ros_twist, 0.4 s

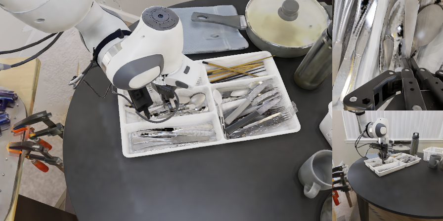R 530 151 38, 1 0 -100, -33 94 0, 6. Camera 517 -243 766, 1 45 -89, 100 -6 -2

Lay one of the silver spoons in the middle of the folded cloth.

twist: {linear: {x: -0.021, y: 0.029, z: 0.158}, angular: {x: 0.00, y: 0.00, z: -0.12}}
gripper: {position: 0.000}
